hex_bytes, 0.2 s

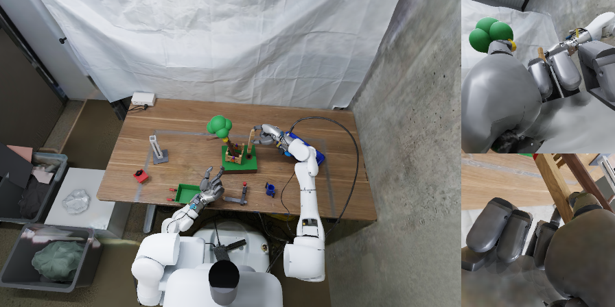R 123 1051 719, -75 66 -3, 4 1 -100, 16, tips -27 -153 232, -25 -176 233, -7 -141 131, 15 -145 126, 32 -145 125. L -48 1067 560, 24 -86 45, 88 39 27, 38, tips -50 137 239, -49 183 239, -17 134 146, 1 139 144, 16 149 121. Camera 1299, 2 86 51, 100 -2 0

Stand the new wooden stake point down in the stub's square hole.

88F7DA85280382181EFFF800800800800800800800800800800800800800800800800800800800800800928800800800800800800800800800800800800800800800
